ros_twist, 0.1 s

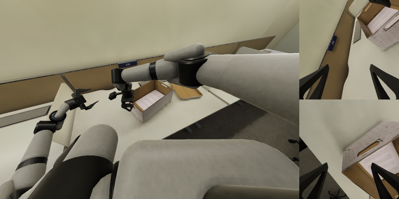R 431 193 208, 0 0 -100, 100 7 0, 89. L 460 430 264, 81 -55 -21, -47 -39 -80, 84. Base. Camera 63 62 641, 69 0 -72, 0 -100 0

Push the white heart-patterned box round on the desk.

right_twist: {linear: {x: 0.000, y: 0.000, z: 0.000}, angular: {x: 0.00, y: 0.00, z: 0.00}}
right_gripper: {position: 0.089}
left_twist: {linear: {x: 0.000, y: 0.000, z: 0.000}, angular: {x: 0.00, y: 0.00, z: 0.00}}
left_gripper: {position: 0.084}
cmd_vel: {linear: {x: 0.048, y: 0.023}, angular: {z: -0.04}}
